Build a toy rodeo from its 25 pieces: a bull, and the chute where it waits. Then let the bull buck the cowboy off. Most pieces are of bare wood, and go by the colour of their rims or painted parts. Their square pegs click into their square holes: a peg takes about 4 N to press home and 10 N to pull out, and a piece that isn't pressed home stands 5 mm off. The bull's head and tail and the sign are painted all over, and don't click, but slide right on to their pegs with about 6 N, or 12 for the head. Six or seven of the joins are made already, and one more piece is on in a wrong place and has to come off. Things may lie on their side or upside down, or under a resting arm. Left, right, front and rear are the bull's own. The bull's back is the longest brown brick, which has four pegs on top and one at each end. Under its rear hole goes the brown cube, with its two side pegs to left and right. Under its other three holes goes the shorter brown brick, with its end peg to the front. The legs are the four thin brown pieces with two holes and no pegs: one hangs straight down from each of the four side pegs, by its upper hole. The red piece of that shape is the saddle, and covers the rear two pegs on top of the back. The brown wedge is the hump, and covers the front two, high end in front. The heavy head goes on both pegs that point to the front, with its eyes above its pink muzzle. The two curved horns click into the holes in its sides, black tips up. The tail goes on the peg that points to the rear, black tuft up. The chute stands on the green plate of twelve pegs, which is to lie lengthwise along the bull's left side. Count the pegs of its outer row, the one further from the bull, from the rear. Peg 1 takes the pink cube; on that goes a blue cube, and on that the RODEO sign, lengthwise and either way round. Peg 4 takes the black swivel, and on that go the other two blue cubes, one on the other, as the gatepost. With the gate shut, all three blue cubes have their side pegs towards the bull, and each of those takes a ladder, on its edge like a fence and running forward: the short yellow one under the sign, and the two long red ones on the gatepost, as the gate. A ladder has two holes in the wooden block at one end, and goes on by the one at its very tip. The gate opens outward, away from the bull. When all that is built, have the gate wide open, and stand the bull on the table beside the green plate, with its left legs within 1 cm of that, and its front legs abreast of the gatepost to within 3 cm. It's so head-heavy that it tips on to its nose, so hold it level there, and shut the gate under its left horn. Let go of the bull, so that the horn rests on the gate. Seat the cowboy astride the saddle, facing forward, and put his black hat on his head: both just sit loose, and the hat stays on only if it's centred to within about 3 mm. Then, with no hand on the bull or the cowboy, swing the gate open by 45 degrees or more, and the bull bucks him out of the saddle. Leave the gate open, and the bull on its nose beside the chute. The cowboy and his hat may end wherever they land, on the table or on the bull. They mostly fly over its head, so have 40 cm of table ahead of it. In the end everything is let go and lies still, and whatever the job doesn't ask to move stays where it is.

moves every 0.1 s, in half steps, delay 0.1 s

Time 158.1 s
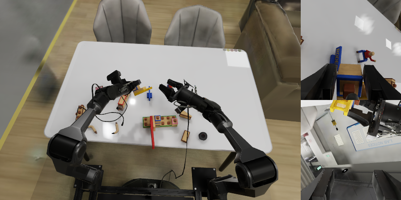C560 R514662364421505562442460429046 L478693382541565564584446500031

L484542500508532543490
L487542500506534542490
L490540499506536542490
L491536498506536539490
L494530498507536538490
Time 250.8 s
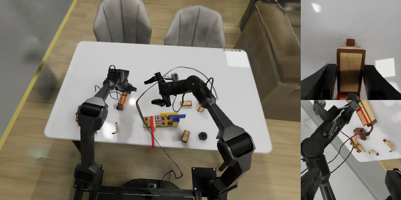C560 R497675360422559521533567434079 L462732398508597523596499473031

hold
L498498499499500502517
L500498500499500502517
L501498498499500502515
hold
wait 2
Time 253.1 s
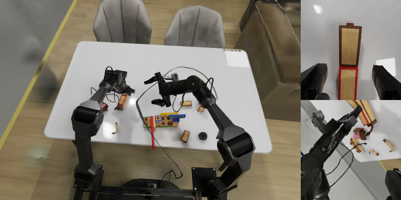C560 R497675360422559521533567434079 L460725391507597524596500473055

L497514500
L499512502
L499512502
L499512502
L499510502
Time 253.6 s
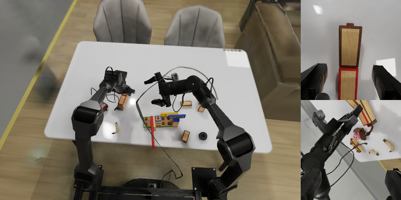C560 R497675360422559521533567434079 L460726391507597525596500473055

L497506500
hold
hold
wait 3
L502516504
L503530508502498501500
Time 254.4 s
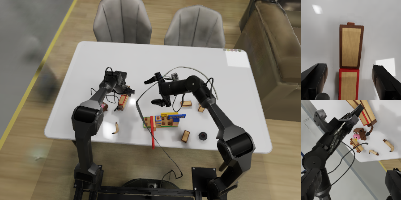C560 R497675360422559521533567434079 L460727391508597524596499473055

L503530508
L503530508
L502526507
L502524507
L502516504
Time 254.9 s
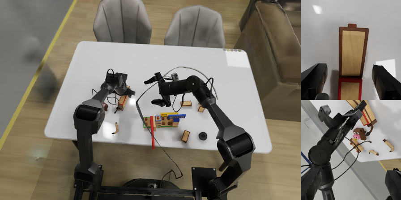C560 R497675360422559521533567434079 L460733392508597525596499474055

L502514504
L502512504
L503514505
L503516505
L503514505
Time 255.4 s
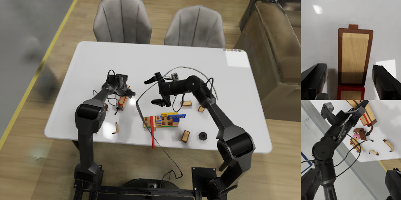C560 R497675360422559521533567434079 L460736393507597525597499474055

L503508503
L503502503
L503498503502500501460
L503498500502500501460
L503498500502500501460
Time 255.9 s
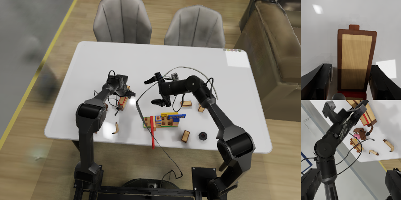C560 R497675360422559521533567434079 L460738394507597525597499474037

L503498500502500501469
L503498500502500501469
L503498500500500500469
hold
hold
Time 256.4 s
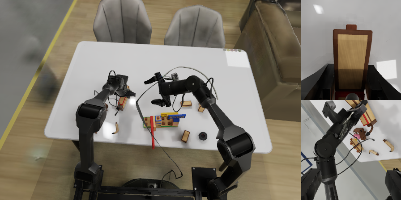C560 R497675360422559521533567434079 L460738394507597525597500474031

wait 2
L500482500
L500466500
L493446499
L483430501500498500490
L463414500503494500490
L444410497503492500490
L418406488503490500490
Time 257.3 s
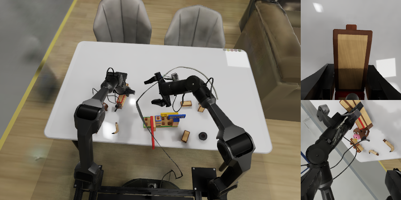C560 R497675360422559521533567434079 L459730393506597523597500475031

L405404482503490500490
L397408472503490500490
L395414463503488500490
L403436456500488500490
L411458453498490499490
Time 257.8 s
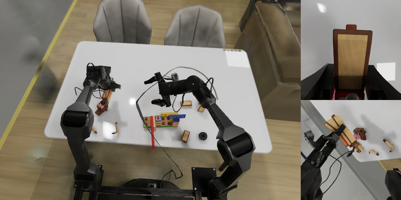C560 R497675360422559521533567434079 L440713389504596527599501484031

L420472455498492499490
L425492452497492497490
L427504450497490497490
L431512451497490497490
L434522454500490497490
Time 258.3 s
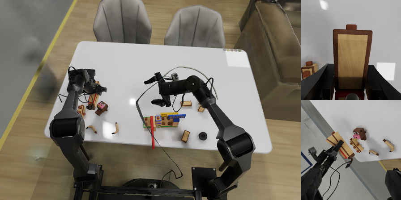C560 R497675360422559521533567434079 L424709379502597525600500491031

L438532455501490498490
L450532463501492498490
L456534465501492498490
L462532467501492498490
L468528473501494498490
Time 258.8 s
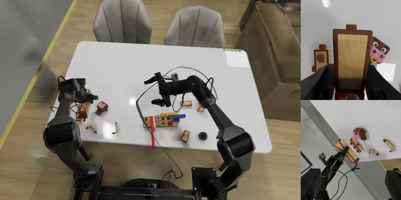C560 R497675360422559521533567434079 L413715369500597525600500497031

L473524477500494497490
L477522480
L482520482
L486520485500496497490
L489520491
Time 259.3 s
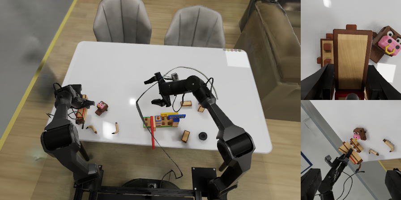C560 R497675360422559521533567434079 L409719364500597525600500500031

L491520495
L493520496
L494522498
L496522499
L496516499
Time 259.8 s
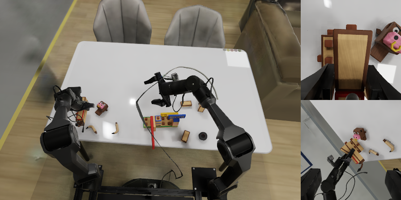C560 R497675360422559521533567434079 L408722363499597526600501500031

L496512499
L497512500
L497510500
L497510500
L497510500
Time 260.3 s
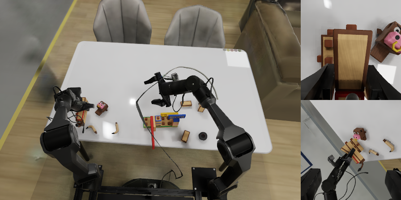C560 R497675360422559521533567434079 L408723362500597526600500501031

L497508500
L500506500
hold
hold
hold
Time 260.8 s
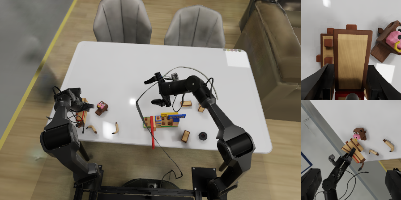C560 R497675360422559521533567434079 L408724362501597525600499501031

L487502500
L476504500
L466504500
L463504503
L462502504503500503490
L462502504
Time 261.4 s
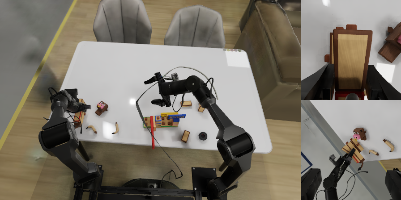C560 R497675360422559521533567434079 L402726362501597525600499502031

L475502505
L486502504
L495502503
hold
L500500500
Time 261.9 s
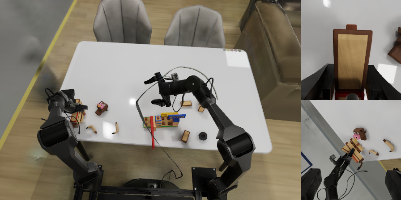C560 R497675360422559521533567434079 L399727362500597526600500501031

L501500498
L503500500
L504502501
L504502501
L502502501
L500502500
